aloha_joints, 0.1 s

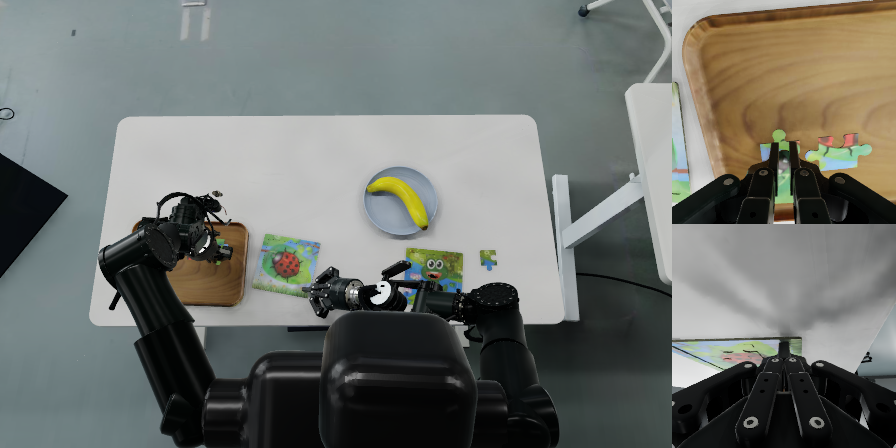R joints 46 0 -7 71 57 -12 5, 278 109 18, 18 71 -68, -97 24 0, 0. L joints -89 28 61 -67 33 -34 -4, 344 350 52, 1 1 -100, 8 100 1, 11. Camera 20 29 1296, 32 1 -95, 3 -100 0
[-1.555, 0.487, 1.070, -1.162, 0.568, -0.596, -0.062, 0.12, 0.796, 0.007, -0.114, 1.238, 0.996, -0.212, 0.085, 0.00]

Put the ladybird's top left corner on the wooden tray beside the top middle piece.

[-1.525, 0.539, 1.091, -1.096, 0.644, -0.622, -0.161, 0.00, 0.793, 0.002, -0.120, 1.236, 1.000, -0.225, 0.089, 0.00]
